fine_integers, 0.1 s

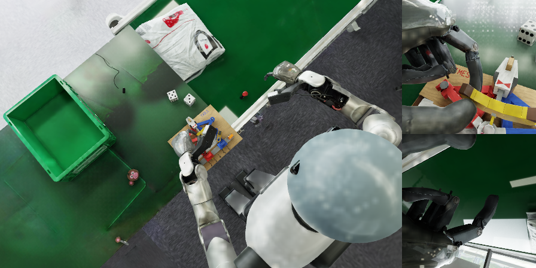R 348 -342 128, 17 18 -97, 98 -1 18, 54, tips 96 90 104, 39 160 136, 15 103 70, -4 109 76, -20 105 68. L 412 47 105, 1 -52 -85, -100 0 -1, 9, tips 90 -113 94, 40 -129 128, 15 -102 70, -3 -112 70, -17 -107 70. Camera 246 168 1236, 14 -12 -98, -68 -73 -1
34834,-34175,12779,-21967,-22102,-3919,5429,9564,8994,10430,3948,16026,13630,1486,10346,6989,-357,10897,7627,-1962,10466,6832,41244,4746,10472,19151,-19192,5479,866,9027,-11301,9418,3964,-12934,12789,1523,-10151,6987,-269,-11189,7015,-1706,-10688,7001

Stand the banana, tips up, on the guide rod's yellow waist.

34834,-34149,12780,-21975,-22108,-3910,5831,9546,9037,10438,3948,15949,13631,1486,10346,6989,-356,10897,7627,-1962,10466,6832,41183,4737,9622,19160,-19227,5397,0,9032,-11294,9420,3964,-12938,12791,1522,-10146,7003,-268,-11189,7015,-1706,-10688,7001
